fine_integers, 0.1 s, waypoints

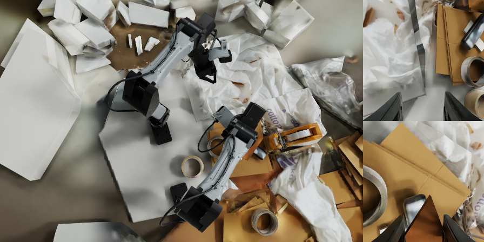R 274 39 174, 19 22 -96, 86 44 27, 35. L 245 245 238, 38 -46 -81, -17 -89 42, 39. Camera 20 -84 1113, 7 22 -97, 95 -30 0
27436,3876,17413,15798,26181,4532,3471,24514,24478,23773,26108,-1009,5700,3919

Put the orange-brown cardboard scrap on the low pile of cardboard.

27553,3962,17755,15670,26182,4674,3018,24531,24510,23754,26164,-970,5673,3996
